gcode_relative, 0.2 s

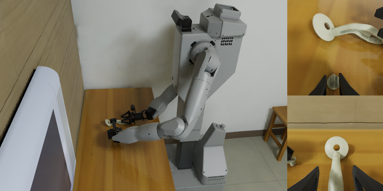R 511 -4 55, 99 0 -10, 0 -100 0, 48. L 583 105 34, 15 -84 -52, -98 -17 0, 18. Camera 536 1577 1343, -10 -82 -56, -99 12 0

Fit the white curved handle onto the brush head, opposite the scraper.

T1 G91 G1 X2.6 Y0.5 Z12.6 A-0.5 B0.6 C0.8 S49.8
T2 G91 G1 X0.7 Y0.9 Z5.6 A0.0 B0.0 C0.0 S18.3
